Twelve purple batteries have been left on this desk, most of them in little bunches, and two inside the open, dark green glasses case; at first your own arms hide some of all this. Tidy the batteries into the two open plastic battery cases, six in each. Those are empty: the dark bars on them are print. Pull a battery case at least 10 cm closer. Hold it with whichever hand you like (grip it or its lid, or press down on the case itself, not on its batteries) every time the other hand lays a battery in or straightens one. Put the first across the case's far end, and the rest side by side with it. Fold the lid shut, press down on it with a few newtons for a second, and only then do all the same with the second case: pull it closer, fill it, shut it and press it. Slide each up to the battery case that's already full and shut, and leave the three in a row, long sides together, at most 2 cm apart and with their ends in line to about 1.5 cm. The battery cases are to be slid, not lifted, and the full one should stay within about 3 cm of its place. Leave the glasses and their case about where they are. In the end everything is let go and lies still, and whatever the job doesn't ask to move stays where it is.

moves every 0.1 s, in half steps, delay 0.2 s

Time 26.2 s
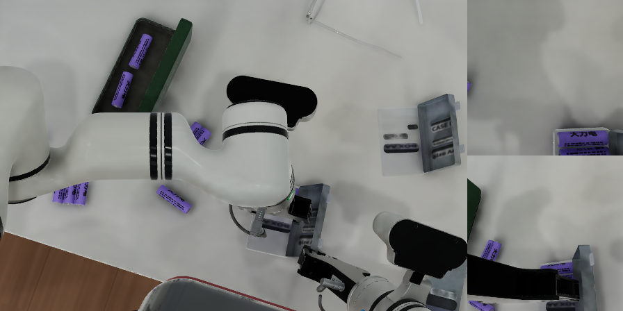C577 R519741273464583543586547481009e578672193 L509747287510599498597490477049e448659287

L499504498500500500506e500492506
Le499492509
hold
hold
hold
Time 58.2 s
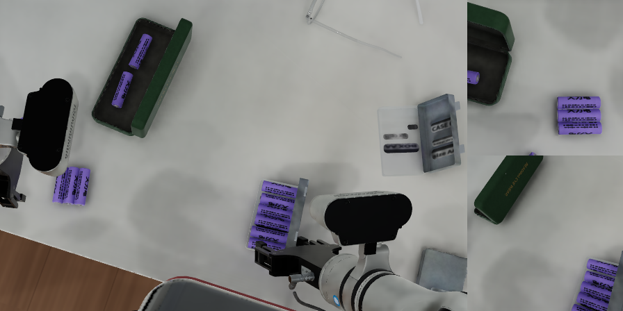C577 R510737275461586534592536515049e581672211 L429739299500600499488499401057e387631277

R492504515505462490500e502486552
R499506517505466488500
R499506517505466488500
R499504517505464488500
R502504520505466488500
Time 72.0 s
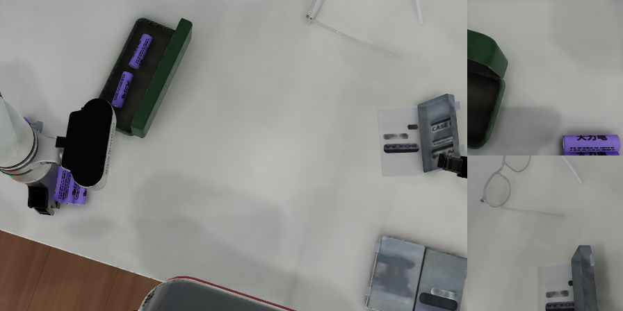C577 R565741302455583533588547502024e600651226 L437751298499600501488501401052e394643279

L499502498500500500493
L501502497500500500493
R501500497 L503476497498494501490
L505450496499490498490
R484500482500504500500 L525454500501478497490e496494499
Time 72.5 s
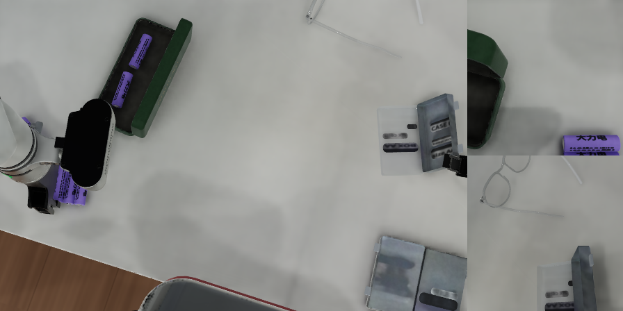C577 R565741303455583533588547502009e600651225 L437751297500600500489500401049e394643279

R465500465500506500500 L538472494499466498490e510518499
R455500452500506500500 L553488487498466494490
R456500449500508500500 L551494490499468496490
R470502466 L535496493499480498490
R471500468502504499500 L538496494501480496490
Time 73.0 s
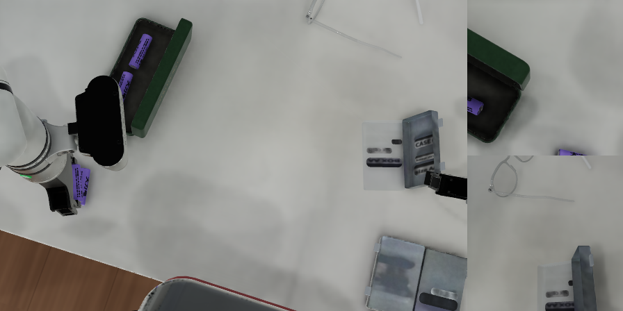C577 R559741297457583535588547498009e602651219 L444743296502600500512500401049e394643279

R459500457502508499500 L542496493499470496490
R465500463 L538498494499482496490
R471500468500504500500 L539498496501482497490
R459500459500508500500 L544496494501470497490
R464500466e483526461 L540496493499480496490
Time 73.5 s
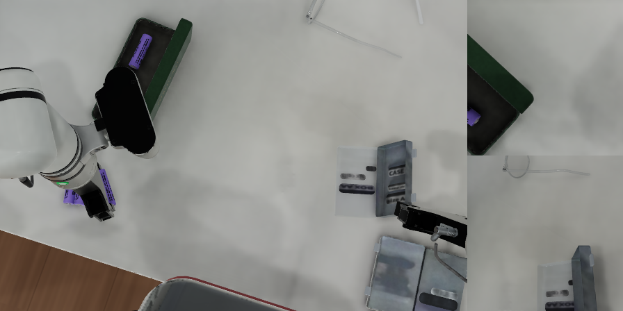C577 R549741287458583537588547494009e603651211 L453743294505600500533498406049e399649280

R464500466500504500500e476532457 L536496495499480496490
R454500456500508500500 L542496493499470496490e529534493
R461500464 L537496492501480496490e525530492
R464500466500504500500 L537498490499478496490
R457500457500508500500 L541498491499470498490
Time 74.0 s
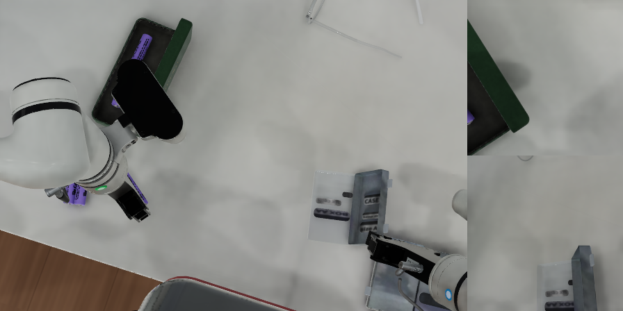C577 R540741278461583540588547489009e599657200 L462742293506600501556497417049e405655280

R461500464499506503500 L538498494499480498490
R464500466499506503500 L538496494499480496490
R457500457500508500500 L544496494501470496490
R463500464498506501500e448522452 L535496493501480496490
R473500475e456516462 L537496492499480498490
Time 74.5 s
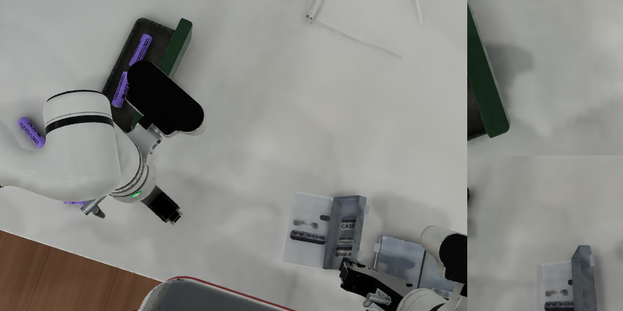C577 R531741269463583542587546485009e591663190 L471741291508600502573495432049e412661280

R476500476500506500500 L546496493499468498490
R479500482 L561494488500466494490e555534480
R494500494 L557496488501464496490e554532478
L554498486499464496490
L555496488499466496490
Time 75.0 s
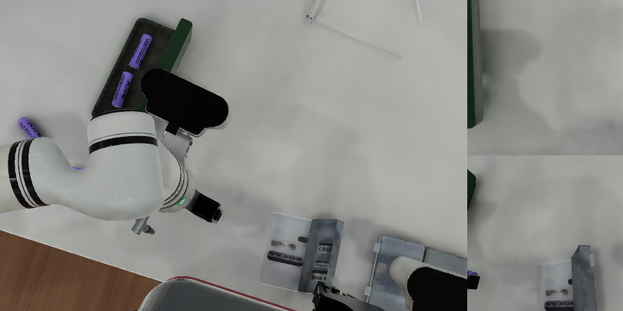C577 R523741262465583543587546482009e579667180 L484741288511599505590493457049e423667277

L534496495499480496490
L532496494
L530498495500496500490e525490517
L535496493e526486523
L526496496
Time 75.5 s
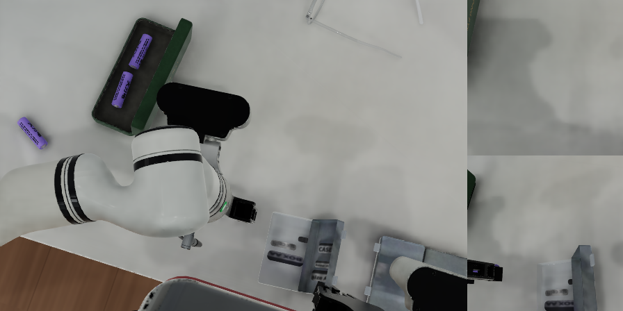C577 R523741262465583543587546481009e579667180 L494740286512599506597490476049e433671275

Re489502493 L520498496500498500490
Re489502493 L517498494
L514498498e509484520
L515498499e506480525
L513498500
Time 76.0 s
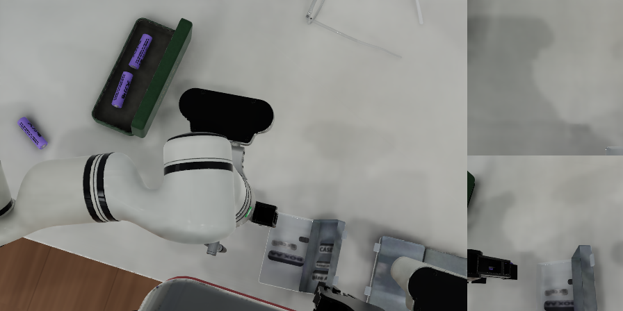C577 R524741262465583543587546481009e578667180 L499740285512599506597490478049e438669277

L512498498502498499490
L510498497
L506500498e501488515
Le499488515
hold
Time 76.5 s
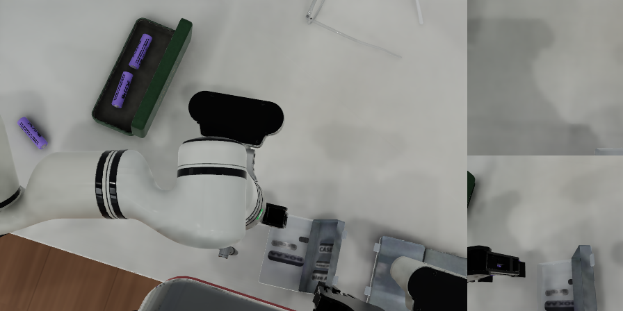C577 R523741262465583543587546481009e578667180 L502739284512599507597490479049e440667280

hold
hold
L520506496500502500490
L540514493
L557518488499504498490
L557520488e551484507
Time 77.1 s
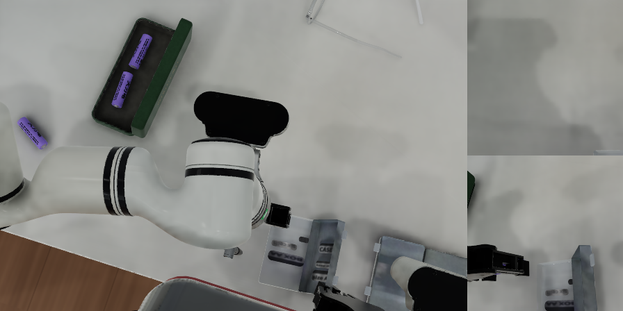C577 R523741262465583543587546481009e578667179 L503740285511599507597490479049e441665282

L546526491e541482510
L532530494
L515526495
L510520497
L504510501500502500514e506488511
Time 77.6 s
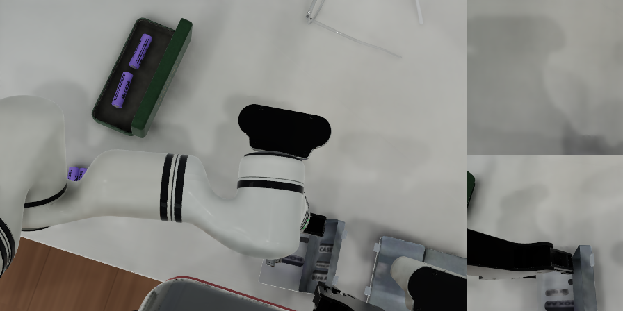C577 R523741262465583543587546481009e578667179 L514747283512599507597490478049e451663282

L501504497500502500505e504486513
hold
hold
hold
hold
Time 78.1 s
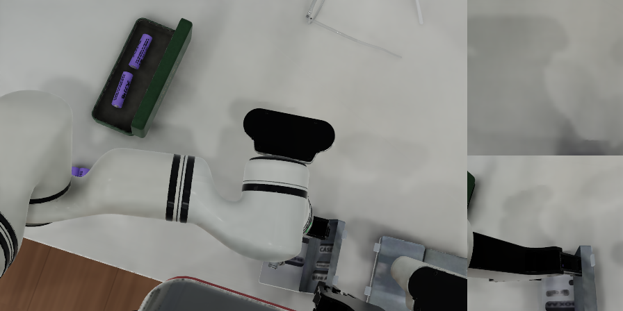C577 R524741262465583543586547481009e578667179 L515749283512599507597490477054e452662283

hold
L492498502
L482498504
L471480507
L467460509e472474530
L457452522500504500500e460466540
L446452534501510502500
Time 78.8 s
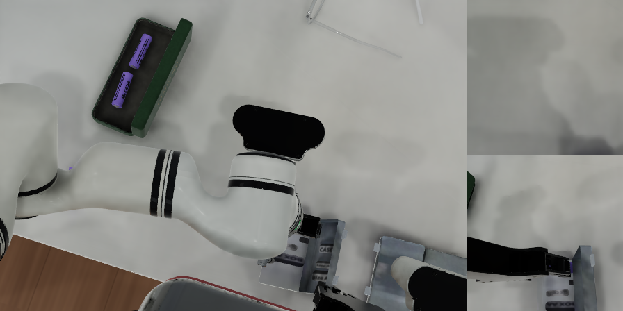C577 R524741262465583543586547481009e578667179 L512747283512599507597490476054e449662284

L446466541501520504500
L454478538501530504500
L457482537501532504505
L459482536501534502505
L459482536501534502500
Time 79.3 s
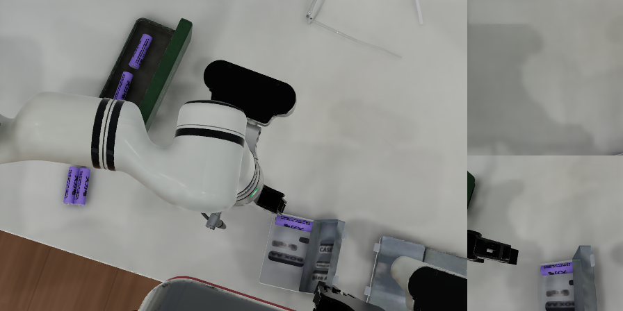C577 R524741262465583543586547481009e578667179 L501737290512599505592491461054e439653293

L457482537501532504500
L457482535501532504500e465480507
L459482536501532502500e465482503
L455484536499532504500
L455486538501532504500
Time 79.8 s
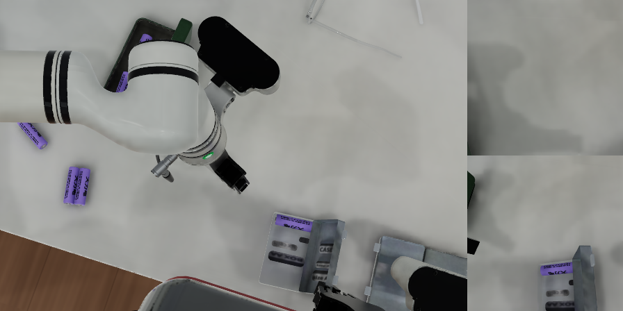C577 R524741262465583543586547481009e578667179 L491732299510599503573494432058e429646297

L457490537501532504500
L457494537501532504500
L455498538501532502500
L455500538501532502500
L454500538501532504500
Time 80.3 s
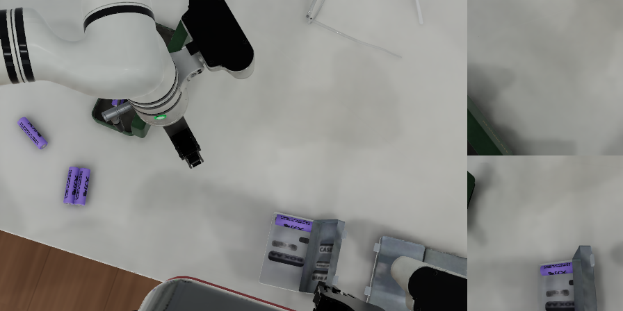C577 R524741262465583543586547481009e578667179 L480729308507600501547497412058e422639298

L457500535501532504500
L455502536501532504500
L455504536501532504500e485500494
L453502536501532504500e485502494
L454502534499532503500
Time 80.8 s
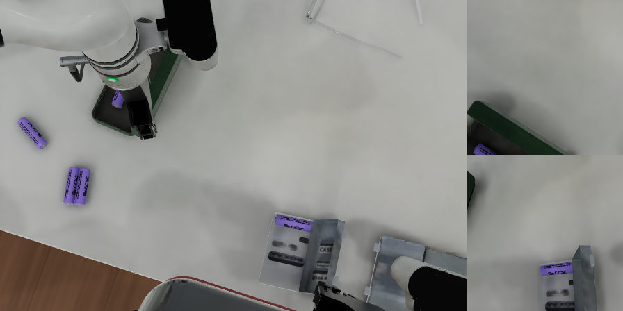C577 R524741262465583543586547481009e578667179 L468729319504600500512500401058e417635298

L458502533499528503500
L465502528501524502500
L473500521501520502500
L483500512501508502500
L486502509501508502500
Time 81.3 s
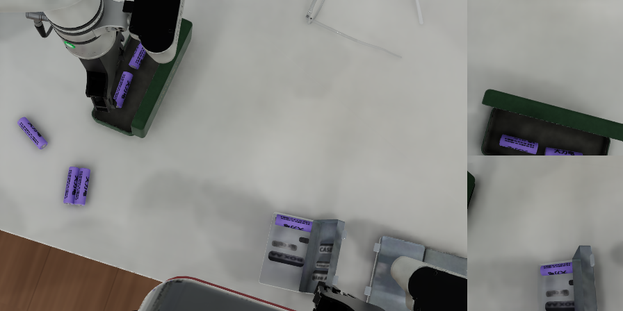C577 R524741262465583543586547481009e578667179 L458730326502600500485500401058e414635297

L487502511501512502500
L485500511500508500500
L489500510500508500500
L489500510500506500500
L490502508500506500500
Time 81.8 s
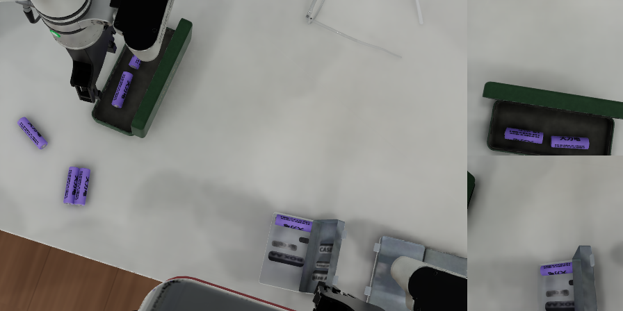C577 R524741262465583543586547481009e578667179 L454730329501600500475500403058e414634297

L490500508501508502500
L492500507501506502500
L495500504
hold
hold
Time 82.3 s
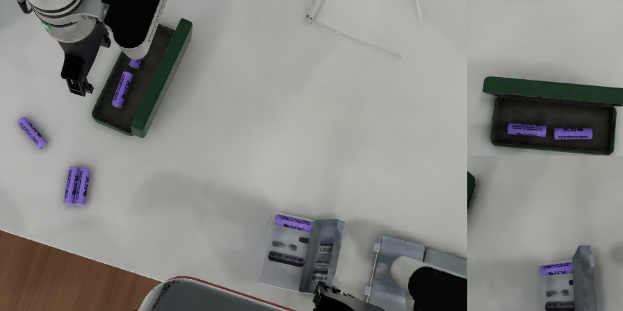C577 R524741262465583543586547481009e578667179 L452730332500600500469500405058e414634297

hold
L511528496
L523554493
L525548488
L518542492
L511542496
L512540492
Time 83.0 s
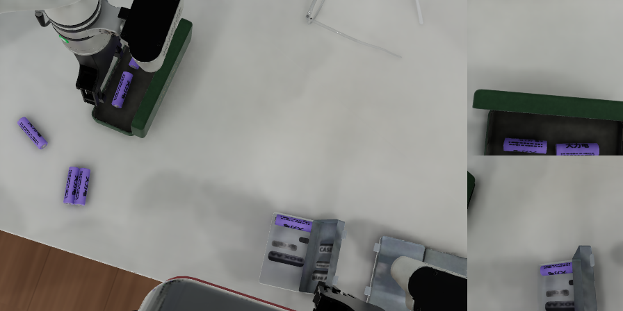C577 R524741262465583543586547481009e578667179 L455738331500600501469500405058e418638297

L508534493
L504522494
L503518495
L501518497
L501518496
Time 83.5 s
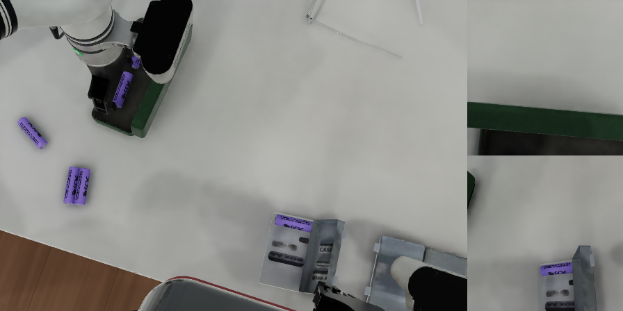C577 R524741262465583543586547481009e578667179 L457745330500600501469500405058e421643296

L501516497
L499512498
L499512496
L501514496
L501516496
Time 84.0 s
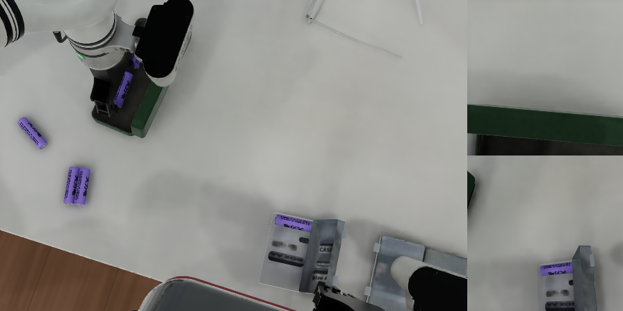C577 R524741262465583543586547481009e578667179 L457748330500600501469501405058e423644296

L501512496
L501512496
L501512496
L501512496
L501512496
L501512496
L501512496
L501512496
L501512496
L501512496
L501512496
L501512496
L501512496
L501500496
L501490496
L500490494
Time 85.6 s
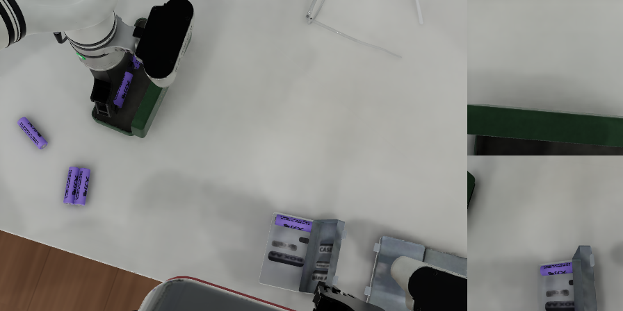C577 R524741262465583543586547481009e578667179 L457749330500600501469500405058e423645296

L496494495
L497504497
L497512499
L499514498
L501516496
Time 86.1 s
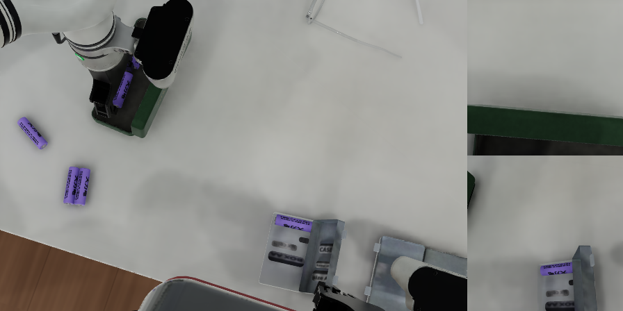C577 R524741262465583543586547481009e578667179 L457748330500600501469501405058e422644296

L499514496
L501510496
L501504497
hold
hold
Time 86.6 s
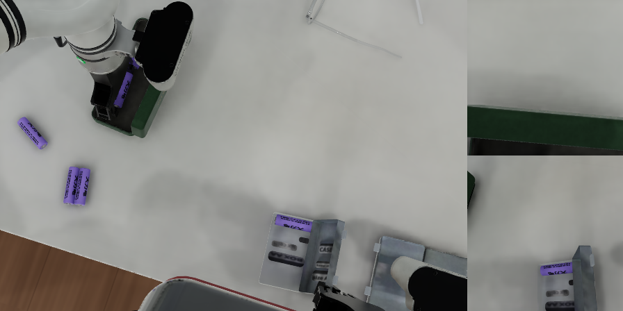C577 R524741262465583543586547481009e578667179 L457750330500600501469500405058e423646295

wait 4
L499502498499500498483
L499500498499500498483
L500500500500498500489
L500500500500500500493
L500500500500500500493
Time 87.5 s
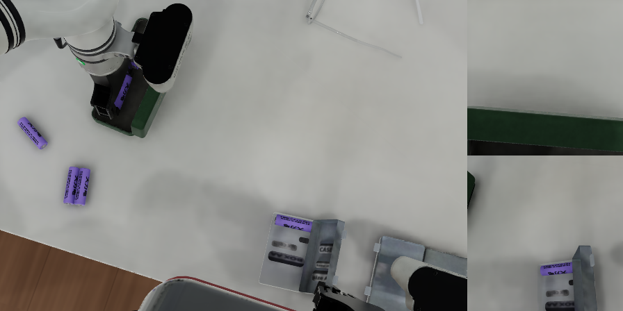C577 R524741262465583543586547481009e578667179 L457751329500600500469500405049e422646295

L500500500500500500493
L501470502
L499438504
L499412509500496500490
L496404508500494500490
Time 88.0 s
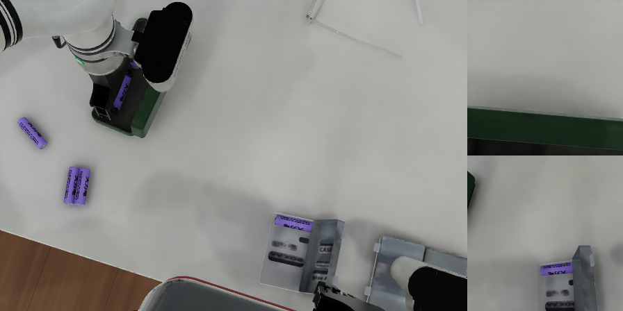C577 R523741262465583543586547481009e578667179 L457747329500600500469500405049e421644296

L509424495500482500490
L518446484499468498490
L532470471497466499490
L536484467497466499490
L542492461499468498490e510516499
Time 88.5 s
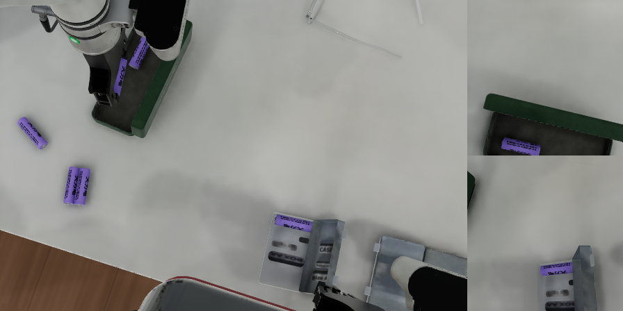C577 R523741262465583543586547481009e578667179 L459730327501600499483499401049e417635298

L542494461499466498490e511520496
L541496459497466499490
L541496459497466499490
L544494460497468499490
L545494462497468497490
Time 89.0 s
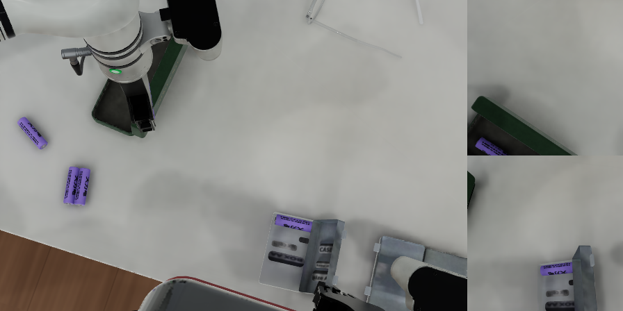C577 R523741262465583543586547481009e578667179 L470727317502600498521497402049e420637298

L545494462499466496490
L544496460499466498490
L546500460497468499490
L544502460497468499490
L542510461497468499490
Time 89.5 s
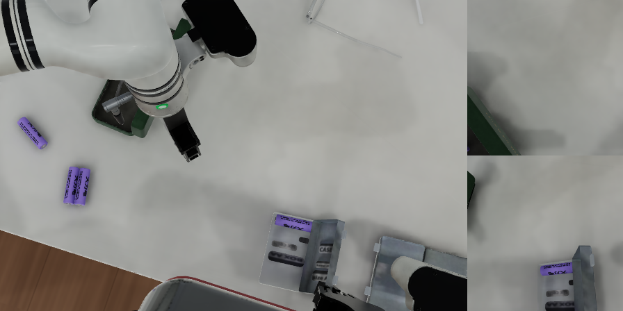C577 R523741262465583543586547481009e578667179 L480726307505600497553495415049e425641298

L542518461497468499490
L540524462497466499490e530542482
L540524462499466498490e529544480
L540526460497466497490
L538526462497468497490
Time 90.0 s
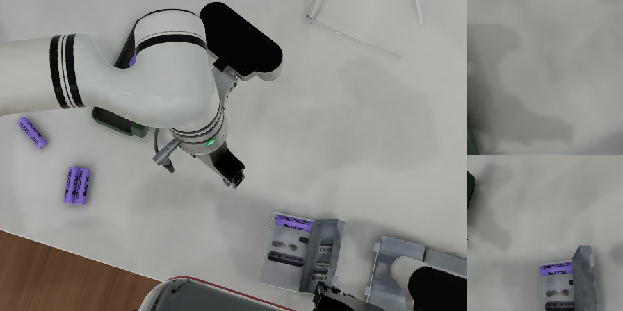C577 R523741262465583543586547481009e578667179 L491730298507600497577493437049e432648296

L538528462497466499490
L538526462497466499490
L540526460497468499490
L538528462497468499490
L523518474497482499490
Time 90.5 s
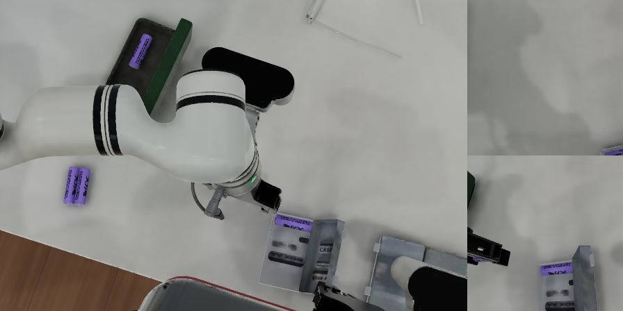C577 R523741262465583543586547481009e578667179 L501736289509600498593490466049e439656291

L524512482
L527514487
L532512483
L525510488
L520508491e521488506
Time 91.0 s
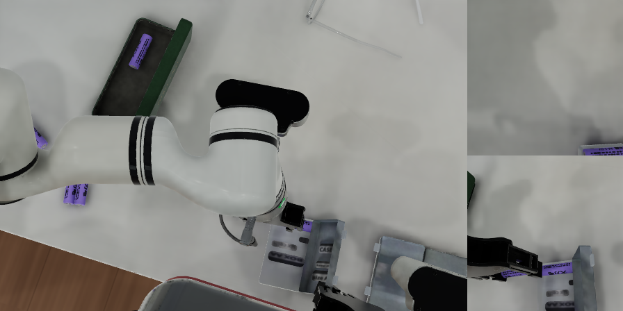C577 R523741262465583543586547481009e578667179 L507741283510599497597490477049e446659287

L516506493e516484512
L511504496
L510504497
L513504494
L515504493
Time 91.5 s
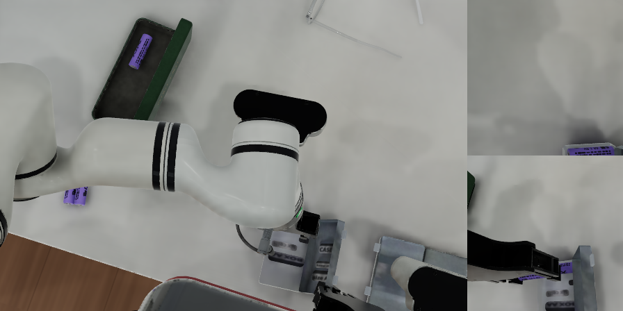C577 R523741262465583543586547481009e578667179 L512742281510599498597490477049e450658288

L511504494e514484510
L506502498e508482512
L501500504
hold
hold
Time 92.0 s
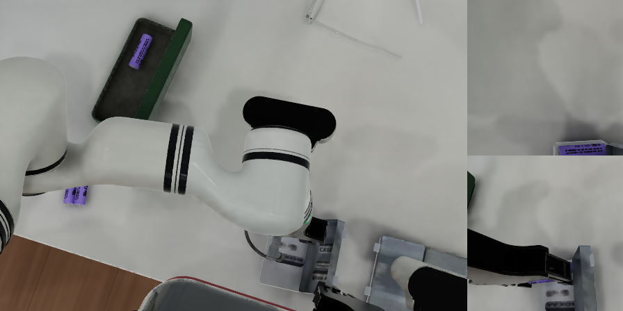C577 R523741262465583543586547481009e578667179 L514743280510599497597489476049e453656288

hold
L502516499
L505532496
L504532492
L504522492
L501510497500500500514e506492504
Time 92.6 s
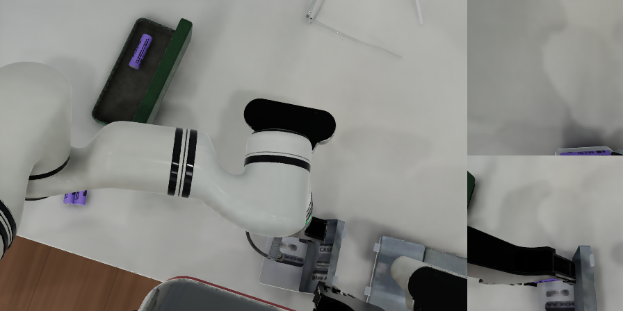C577 R523741262465583543586547481009e578667179 L514746280510599498597490477049e453657287

L501504497500500500505e504490507
hold
hold
hold
hold
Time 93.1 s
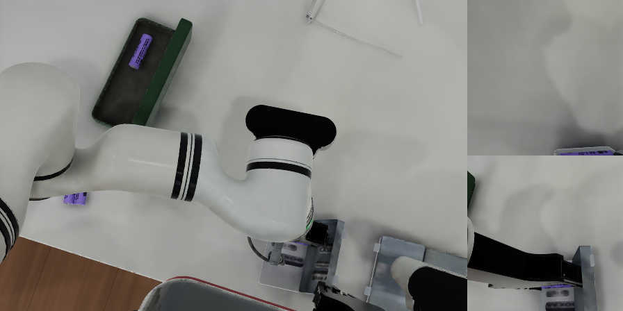C577 R523741262465583543586547481009e578667179 L515749279510599498597490476054e454657287

L490498503
L483498506
L471478507
L465458507
L452460514500504500500
L438470516500510500500
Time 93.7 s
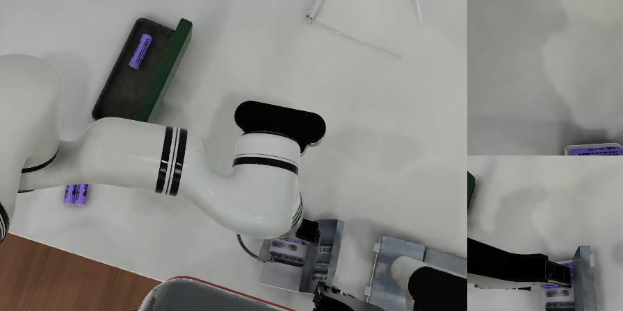C577 R523741262465583543586547481009e578667179 L511746280510599498597490476054e450656289

L446482515501508502500
L447492513503518501500
L440496511503532501500
L430500517501534504505
L432500516501536504505
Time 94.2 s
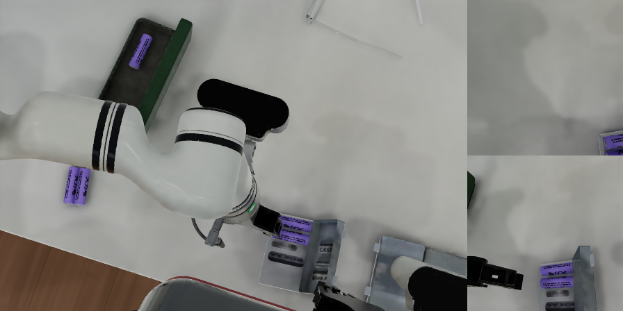C577 R523741262465583543586547481009e578667179 L498740283510599498592490463054e437651294

L432500516503536501500
L432498516503536501500
L429500515503534503500
L431500514503534501500e443484491
L431498514501536502500e441484488
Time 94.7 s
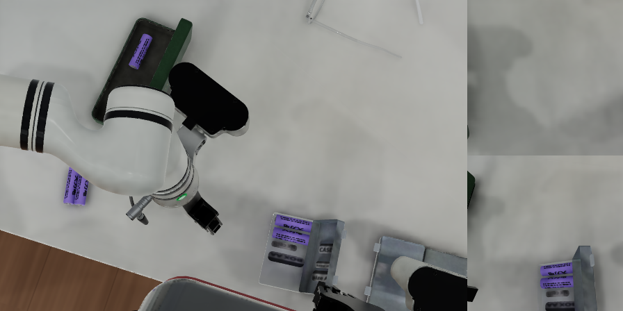C577 R523741262465583543586547481009e578667179 L480740287507600497574493433058e423645296

L432498516501534502500
L435498515503534501500
L431500514503534503500
L431500514503536503500
L431498514503534501500
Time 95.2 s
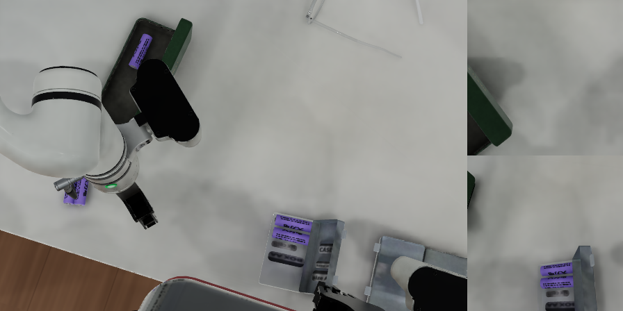C577 R523741262465583543586547481009e578667179 L465739291504600497550495413058e411640294

L430498512501534502500
L431498514501534504500e454478475
L437500514503532501500e460482473
L446500509503526501500
L454500509501518502500
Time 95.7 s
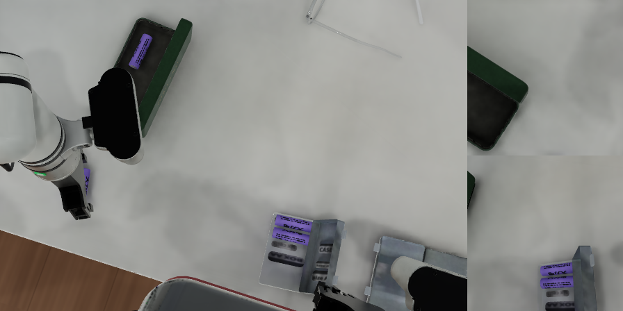C577 R523741262465583543586547481009e578667179 L447739295502600499513498401058e399631289

L476500504500510500500
L478500503501508502500
L480500502501512502500
L480500502500510500500
L482500502500508500500
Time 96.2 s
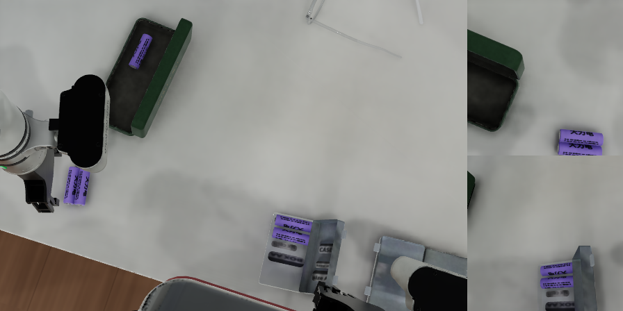C577 R523741262465583543586547481009e578667179 L438739297500600500498500400058e394627286

L482500502501506502500
L485500501500506500500
L485500501500508500500
L485502501500506500500
L490502501500504500500
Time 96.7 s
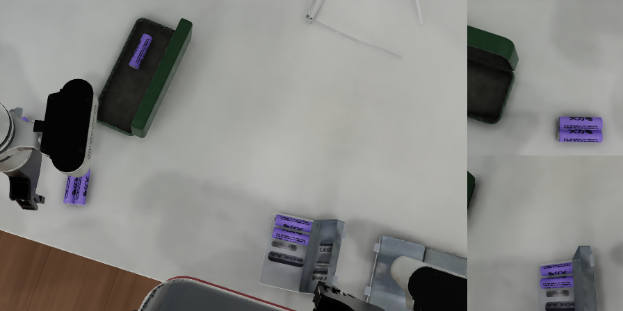C577 R523741262465583543586547481009e578667179 L434739298500600500490500401058e392625285

L494500500
hold
hold
hold
hold
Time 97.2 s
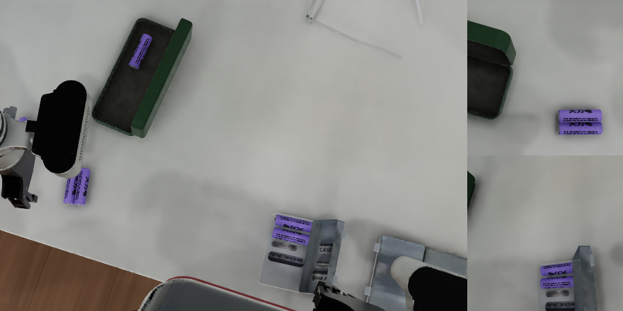C577 R523741262465583543586547481009e578667179 L433739298500600500488500401058e392625284

L520522496
L542542493
L537530492
L526528496
L521540500
L520540496
L510530499
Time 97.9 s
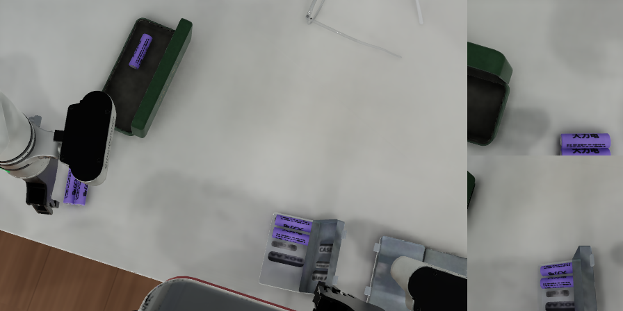C577 R523741262465583543586547481009e578667179 L439746297500600500488500401058e396632286

L503516501500500500483
L503506497500500500483
L504502499500500500489
L501502497500500500493
L501502497500500500493
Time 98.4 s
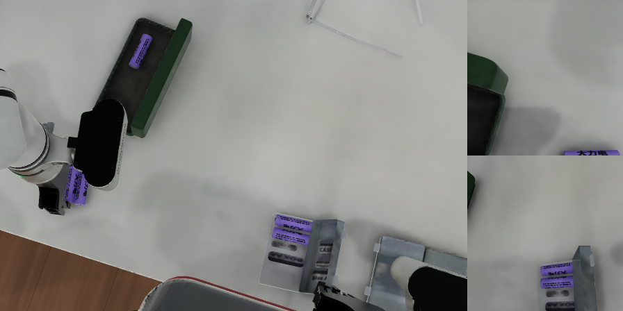C577 R523741262465583543586547481009e578667179 L440751297500600500488500401049e398637287

L501502497500502500493
L505474496500498500490
L511446494498492501490
L530454496499478498490e501496502
L548476491499468498490e513522502
L558492479497466499490
L563496481497466499490
